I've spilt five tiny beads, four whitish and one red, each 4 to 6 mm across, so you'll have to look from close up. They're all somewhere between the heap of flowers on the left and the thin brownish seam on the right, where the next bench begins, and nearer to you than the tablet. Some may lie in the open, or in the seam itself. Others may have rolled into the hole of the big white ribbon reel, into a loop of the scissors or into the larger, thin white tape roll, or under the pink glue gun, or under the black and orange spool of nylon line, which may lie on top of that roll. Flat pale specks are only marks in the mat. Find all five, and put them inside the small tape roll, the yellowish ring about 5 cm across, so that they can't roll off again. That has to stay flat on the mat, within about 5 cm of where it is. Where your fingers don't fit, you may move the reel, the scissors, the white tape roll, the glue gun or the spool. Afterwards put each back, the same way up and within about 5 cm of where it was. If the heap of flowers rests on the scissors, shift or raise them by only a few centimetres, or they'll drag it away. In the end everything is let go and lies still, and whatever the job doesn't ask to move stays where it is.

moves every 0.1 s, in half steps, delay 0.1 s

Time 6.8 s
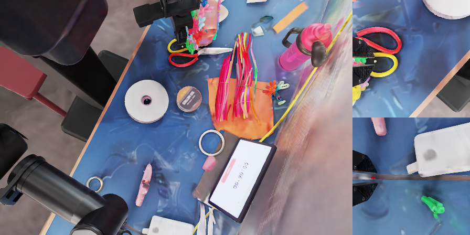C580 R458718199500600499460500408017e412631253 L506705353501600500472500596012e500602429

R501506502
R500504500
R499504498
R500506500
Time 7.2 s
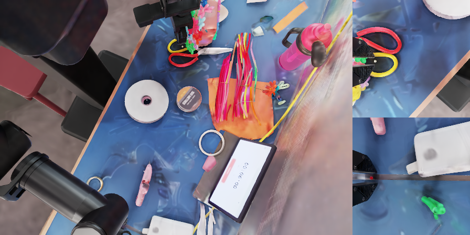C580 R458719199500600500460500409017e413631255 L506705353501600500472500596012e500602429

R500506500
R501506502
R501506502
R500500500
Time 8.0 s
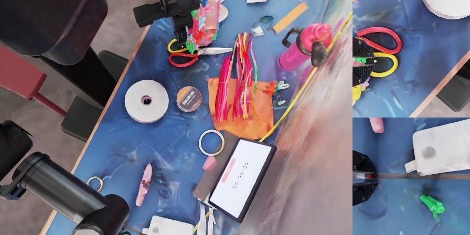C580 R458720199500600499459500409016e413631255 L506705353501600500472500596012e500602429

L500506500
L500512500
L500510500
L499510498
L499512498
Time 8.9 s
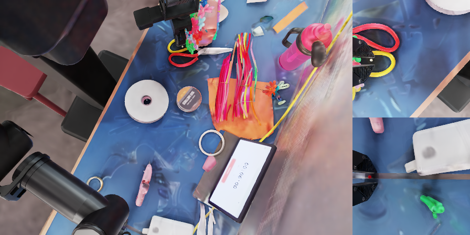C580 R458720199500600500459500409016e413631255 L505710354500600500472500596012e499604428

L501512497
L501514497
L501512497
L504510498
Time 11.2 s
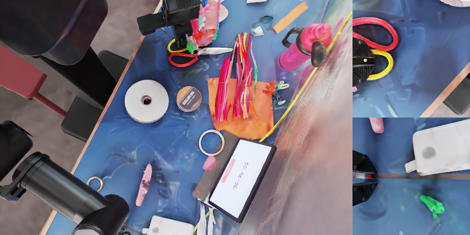C580 R458720199500600500459500409016e413631255 L506718354501600500472500596012e497607426

L499506498
L499504498
L499504498
L499504498
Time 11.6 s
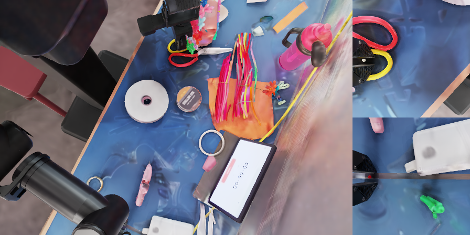C580 R458720199500600500459500409016e413631255 L506719354501600500472500596012e497608426

L499504498
L499504498
L499504498
L499506498
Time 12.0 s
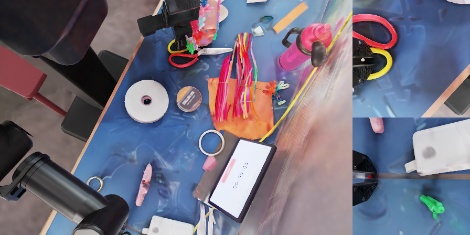C580 R458720199500600500459500409016e413631255 L506720354501600500472500596012e497608425

L500500500
hold
L500496500
L498494501
L499496503
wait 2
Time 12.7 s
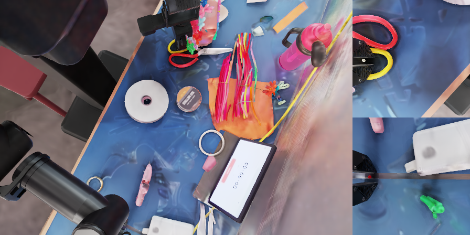C580 R458720199500600500459500409016e413631255 L506719354501600500472500596011e497608426

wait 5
R500502500 L500502500
R500504500 L500504500
R498504501500500500490 L500504500500500500489
R498504501500500500490 L499502498500500500489
R497504503500500500493 L499502498500500500494
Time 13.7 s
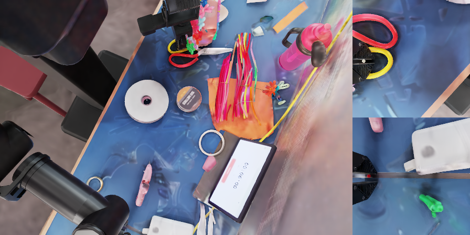C580 R458719198501600499459500409011e414631255 L506719354501600500472500596005e497608426

R497502503
R495500502
R495500502
R496500500
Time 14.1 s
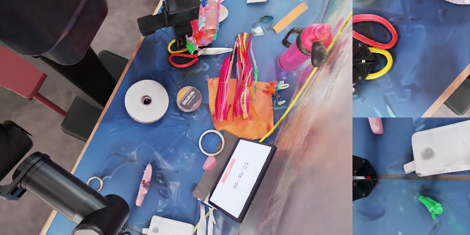C580 R459719199501600500460500409004e413631255 L506719354501600500472500596004e497607426

R496500500
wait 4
R500498500500500500496 L497480499500500500509
R500494500 L495460498
R502494504 L493454475500498500500
R507496506500500500509 L489458452500494500500
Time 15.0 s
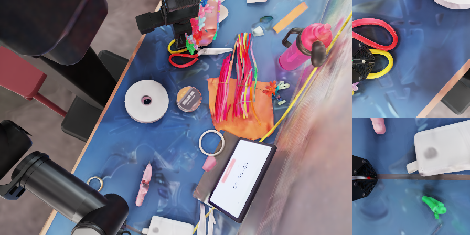C580 R457719199500600499459500409004e413631255 L505715353501600501472500596004e497607426

R508496507 L490466443498494501500
R510498507 L493476435498494501500
R511502506 L498482426497492499500
R510504507 L496484418496492500500
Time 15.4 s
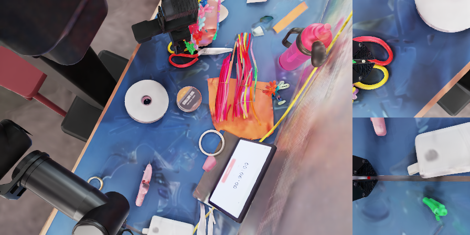C580 R458719200499600499459499409004e413631255 L504709343500600502467499594004e495613422

R510502507 L499490448
R510504507 L500494447497494499500
R510504507 L500498436500492500500
R508506507 L494498419498492501500
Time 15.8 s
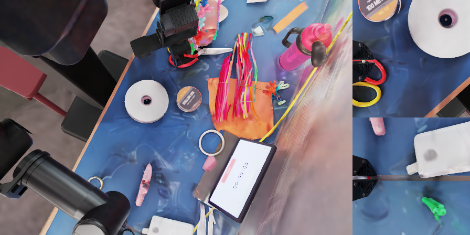C580 R458719200499600498459498409004e413631256 L503707332500600501463499593004e492620413

R506506508 L501498445497494499500
R506506508 L500498445497494499500
R506506508 L500500436500492500500
R506506508 L494498419498492501500
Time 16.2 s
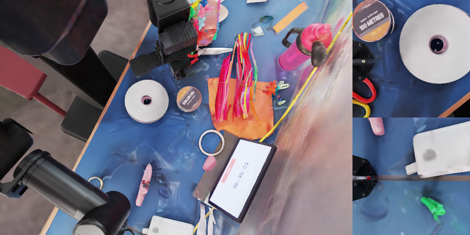C580 R458719199500600498459498409005e413632256 L503707320500600501458499591004e489627403

R504504509 L500496445
R502494514502496499500 L498498446498496501500
R497482519502492499500 L500502436500492500500
R493472514502490499500 L497498420497492499500
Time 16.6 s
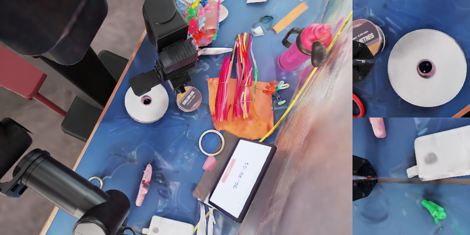C580 R458719201500600499460499408005e412631256 L502707308500600501454499589004e488632391

R497480503499494498500 L498498446
R491488513499488498500 L498506451500494500500e508506450
R482486528502478499500 L499516439502492499500e510506434
R474486534500474500500 L496514423500494500500
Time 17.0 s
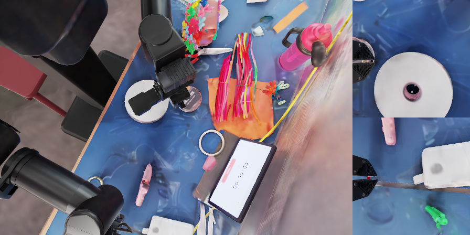C580 R456715204500600499468500405005e406630257 L501709297500600501449499586004e487634380

R483490521500484500500e469490518 L499508450
R479494527500482500500 L498516452497494499500
R475494537502472499500 L497530444499492498500
R472498539503476501500 L495524450e514496443
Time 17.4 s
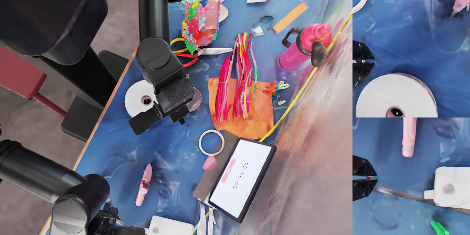C580 R451713209500600499483499401005e398626260 L500713286500600500446500584004e486635368

R466498542502472499500 L499522468498496501500e524494465
R462498552502464499500 L509528481
R450500555501464502500e425446505 L505518491
R458500552501468502500e434446495 L498504496
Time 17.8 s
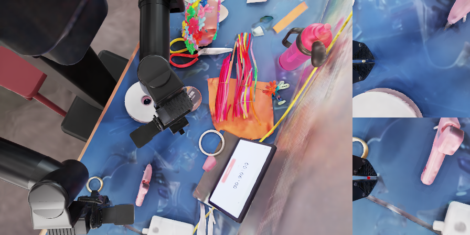C580 R444713218501600499505499400005e386620264 L500718280500600500443500582004e488634361

R469498538501476502500
R477500532503480501500 Le523496496
R482502528502480499500 Le527496497
R483502525502482499500 L512498501
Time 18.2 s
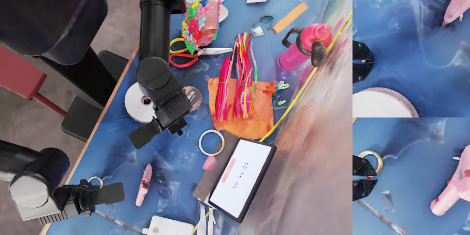C580 R438713225500600499522499402005e377612264 L499719279499600500443500582004e489634360

R486500522502486499500
R490500518502488499500
R494500511502494499500e491488484
R498502510500494500500e493490484
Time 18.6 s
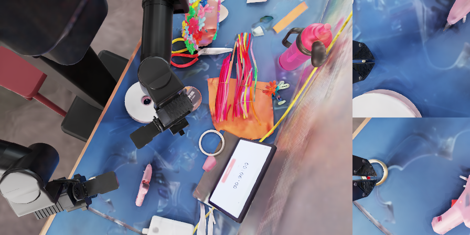C580 R435714229500600500531500405005e373608264 L500719279500600500444500583004e491634360

R499504507500492500500 Le523496496
R499508512502492499500 Le524494496
R496508511502492499500 L506498499
R496506511503492501500
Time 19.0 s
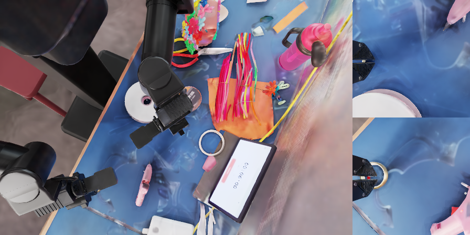C580 R434715230501600499535499406005e372607263 L500718279500600500444500583004e493633360

R498504505
hold
hold
R505500502
